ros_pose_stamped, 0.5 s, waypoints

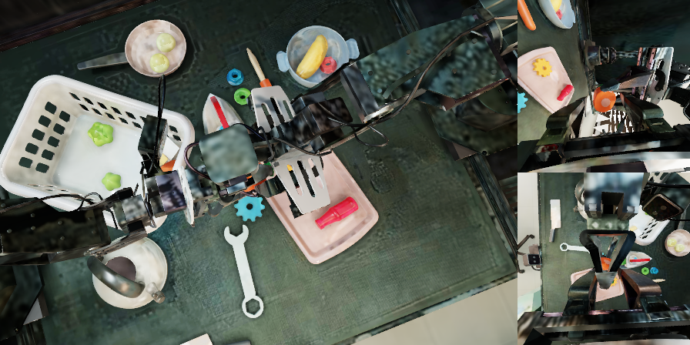R -19 -22 206, 0 51 -86, 100 1 0, 32. L -28 -20 202, 0 -98 -19, 0 -19 98, 63. Camera -107 6 701, 17 -6 -98, -35 -94 0
right_pose: {position: {x: -0.0191, y: -0.0223, z: 0.2063}, orientation: {x: -0.678, y: -0.687, z: -0.186, w: 0.186}}
right_gripper: {position: 0.0317}
left_pose: {position: {x: -0.0275, y: -0.0195, z: 0.2021}, orientation: {x: 0.772, y: 0.002, z: 0.001, w: 0.636}}
left_gripper: {position: 0.0630}

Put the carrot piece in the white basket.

right_pose: {position: {x: -0.0184, y: -0.0223, z: 0.2059}, orientation: {x: -0.679, y: -0.686, z: -0.185, w: 0.186}}
right_gripper: {position: 0.0180}
left_pose: {position: {x: -0.0219, y: -0.0216, z: 0.2021}, orientation: {x: 0.772, y: 0.007, z: 0.002, w: 0.635}}
left_gripper: {position: 0.0590}
